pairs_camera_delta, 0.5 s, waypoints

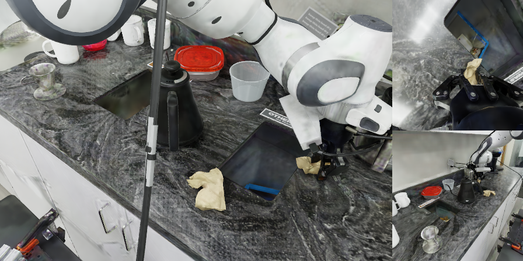R 275 88 734, 0 75 66, -10 -65 75, 37. Camera 560, 0 -75 -66

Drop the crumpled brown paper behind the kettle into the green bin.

position x=-55 y=-9 z=-68 rotation rx=+0.7 ry=-2.0 rz=-2.6 grip=-37
